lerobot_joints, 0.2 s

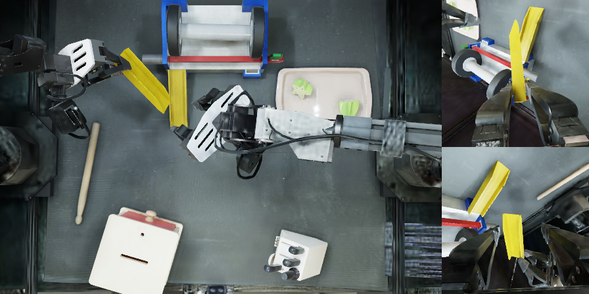R joints -8 11 9 -3 32 -141, 76 61 160, 11 59 -80, -74 58 33, 56. L joints 42 -26 45 -33 40 139, 166 179 181, 8 -64 -76, -17 75 -64, 17. Camera -1 1 854, 3 -1 -100, 1 -100 1
{"right_j1.pos": -8.1, "right_j2.pos": 10.5, "right_j3.pos": 9.2, "right_j4.pos": -3.2, "right_j5.pos": 31.9, "right_j6.pos": -140.5, "right_grip.pos": 92, "left_j1.pos": 42.3, "left_j2.pos": -25.8, "left_j3.pos": 45.3, "left_j4.pos": -32.7, "left_j5.pos": 40.2, "left_j6.pos": 139.4, "left_grip.pos": 28}

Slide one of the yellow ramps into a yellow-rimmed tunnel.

{"right_j1.pos": -8.1, "right_j2.pos": 10.5, "right_j3.pos": 9.2, "right_j4.pos": -3.2, "right_j5.pos": 31.9, "right_j6.pos": -140.5, "right_grip.pos": 93, "left_j1.pos": 50.8, "left_j2.pos": -25.4, "left_j3.pos": 43.6, "left_j4.pos": -34.0, "left_j5.pos": 46.4, "left_j6.pos": 135.0, "left_grip.pos": 4}
